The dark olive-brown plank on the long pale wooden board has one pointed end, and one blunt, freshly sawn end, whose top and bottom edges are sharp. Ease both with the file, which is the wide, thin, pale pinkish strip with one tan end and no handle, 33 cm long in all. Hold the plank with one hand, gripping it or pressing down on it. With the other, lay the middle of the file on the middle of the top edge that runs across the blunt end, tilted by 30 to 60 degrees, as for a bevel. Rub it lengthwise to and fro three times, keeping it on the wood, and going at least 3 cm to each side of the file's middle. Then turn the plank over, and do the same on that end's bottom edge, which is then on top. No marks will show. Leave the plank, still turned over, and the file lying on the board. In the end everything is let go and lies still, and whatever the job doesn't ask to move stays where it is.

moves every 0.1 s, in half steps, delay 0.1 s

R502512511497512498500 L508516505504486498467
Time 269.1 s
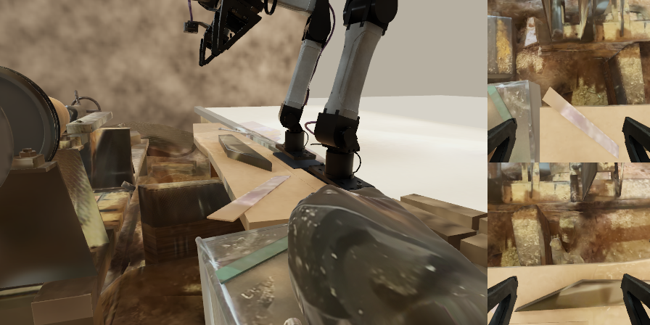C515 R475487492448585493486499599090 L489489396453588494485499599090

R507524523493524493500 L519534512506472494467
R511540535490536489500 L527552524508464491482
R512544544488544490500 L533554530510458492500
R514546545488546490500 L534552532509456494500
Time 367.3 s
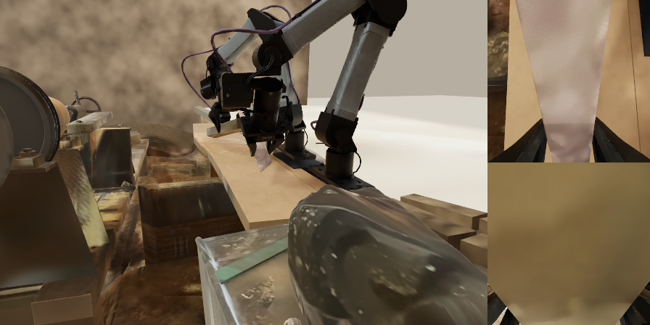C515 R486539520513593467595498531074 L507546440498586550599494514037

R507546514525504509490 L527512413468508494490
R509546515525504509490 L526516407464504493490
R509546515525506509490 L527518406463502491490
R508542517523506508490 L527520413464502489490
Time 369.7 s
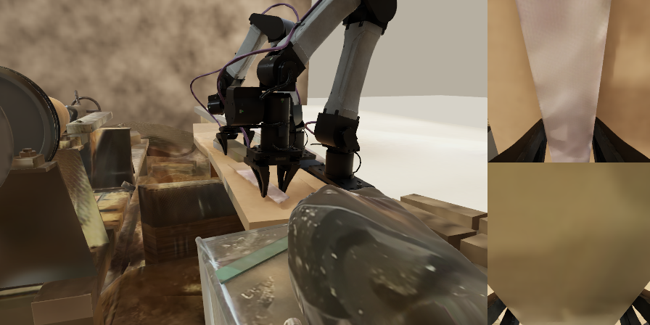C515 R492558517507598483596498528074 L512560403503600496596498528037

R503504507 L520512499495500492490
R503504507 L517510499495500492490
R503504507 L510506499
R503504507 L506502499
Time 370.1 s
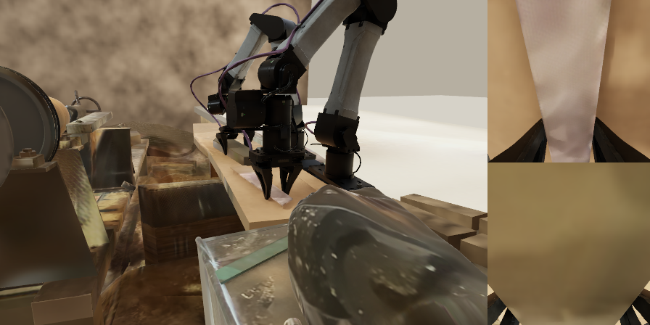C515 R492558517507598483596498528074 L514561403506600494596496527037

R503504507
R503504507
R503504507
R503504507
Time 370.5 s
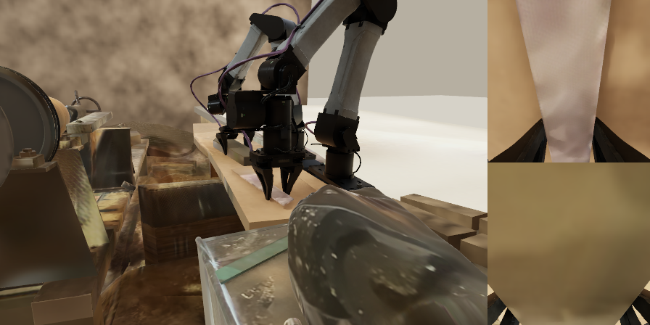C515 R492558517507598484596498528074 L514561403506600493596496528037

R503504507
R503504507
R501504506
R501504506
R501504506504500498516 L499500502502500501520
R501504506504500498516 L502500501502500501520
R501504506504500498514 L500500500500500500514
R494504494
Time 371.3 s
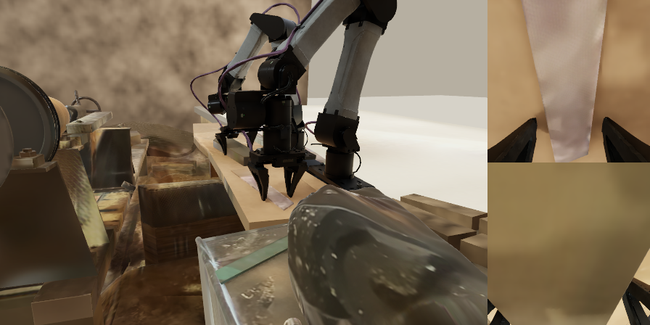C515 R493558518509599487596494528088 L514561403506600494596496528055

R493504493493498503500
R493504493495498504500
R494490494493498503500 L504488500501500498500
R497476493492498502500 L508478503502500497500
R493446496492498502500 L503444502500500496534
R488416497492498502500 L491412499500500500534
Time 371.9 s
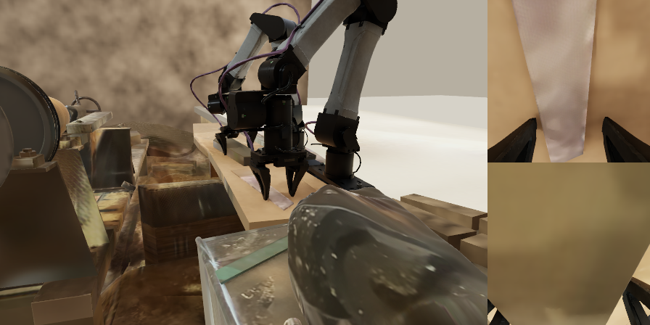C515 R493558519510599488596494528088 L515560404508600495596494528063

R478380493491498504500 L475384494498500503519
R472360480487498506500 L475374494498500503500
R481396467482498505500 L493414500
R492440457477498502500 L508454505502500494500
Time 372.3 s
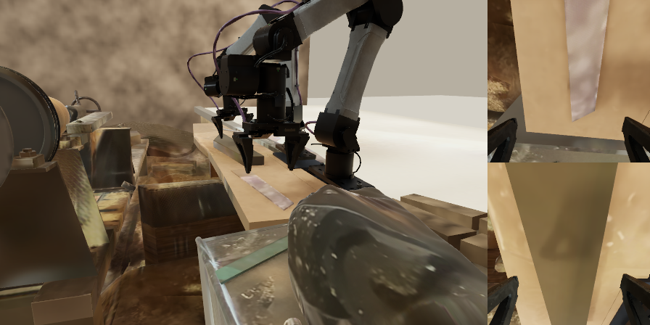C515 R489542524508600496596493527089 L509544402503600493596499528089

R502478449474498500500 L521486508503498492500
R495490452475496503500 L513492506502500494500
R485490460477496507500 L503492502
R483492463479496508500 L500492500
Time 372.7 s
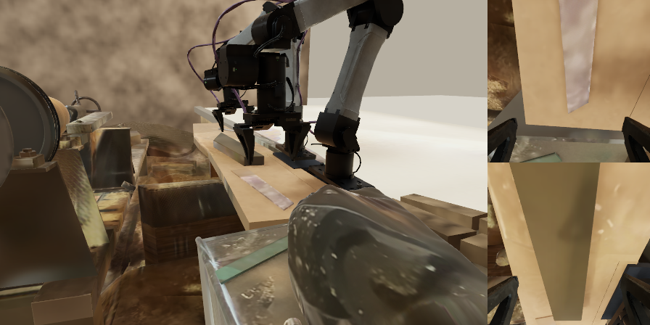C515 R491538523512599494596490526089 L511541402507600494596495528089

R481492467479496510500 L498492499
R481494471482498510500 L495492497
R483496478485498509500 L495494497
R486498481488498507500 L495496497
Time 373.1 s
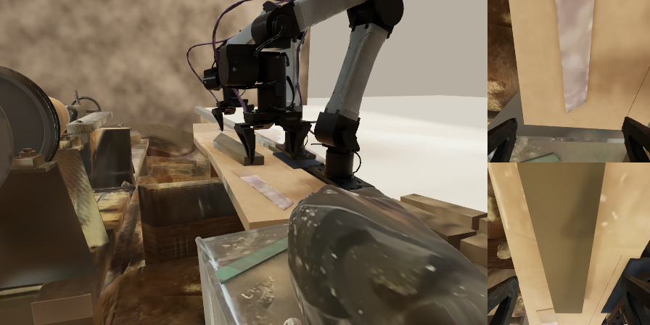C515 R490537521511599490596492527089 L511541403507600494596495528089

R490500489492500505500
R494502494
hold
hold
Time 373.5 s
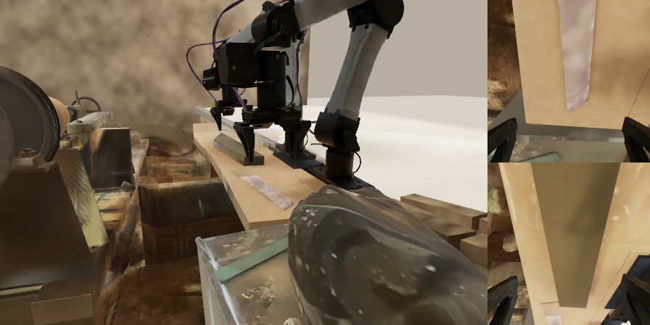C515 R489537519509599486596496528089 L511540403507600494596495528089

hold
hold
hold
hold
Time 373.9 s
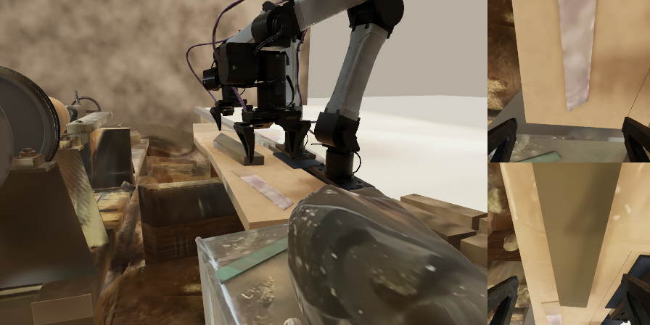C515 R489537519508599485596496528089 L511540402507600494596495528089

hold
hold
hold
hold
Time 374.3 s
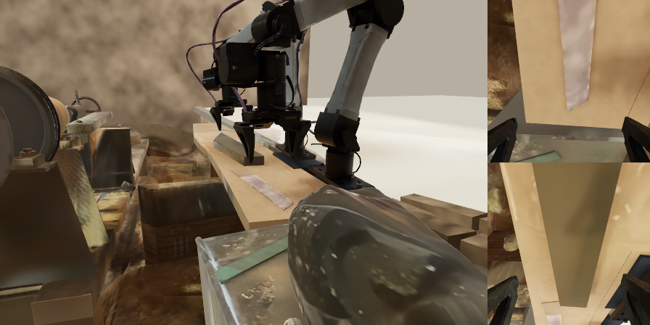C515 R489537519508599485596496528089 L511540402507600494596495528089

hold
hold
hold
hold
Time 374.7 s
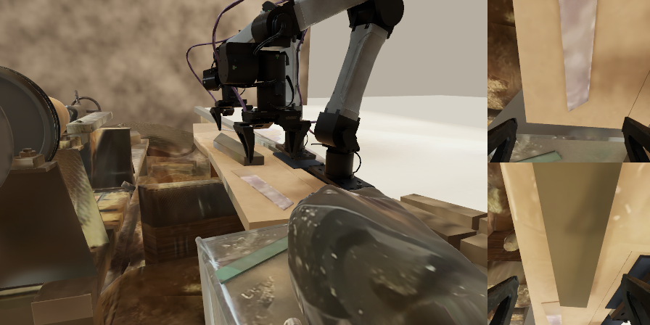C515 R489537519508599485596496528089 L511540402506600494596496528089

done
